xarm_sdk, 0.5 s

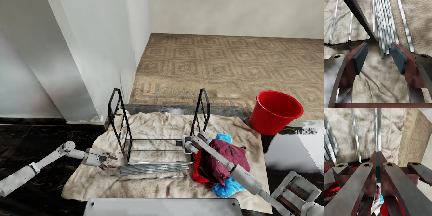R 643 -128 207, 62 -1 -78, 78 1 62, 0. L 555 304 96, 17 -62 -77, -97 3 -24, 43. Base. Camera 113 1 1029, 71 0 -71, 0 -100 0
right.set_servo_cartesian([643.0, -127.5, 207.2, 141.6, 0.5, 90.1])
right.set_gripper_position(0)
left.set_servo_cartesian([554.6, 303.8, 96.5, -162.6, -36.5, -102.6])
left.set_gripper_position(466)
base.move(0.0, 0.0, 0.0)

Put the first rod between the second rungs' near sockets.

right.set_servo_cartesian([643.0, -127.4, 207.2, 141.5, 0.4, 90.1])
left.set_servo_cartesian([528.0, 288.8, 79.3, -169.1, -34.6, -100.1])
left.set_gripper_position(473)
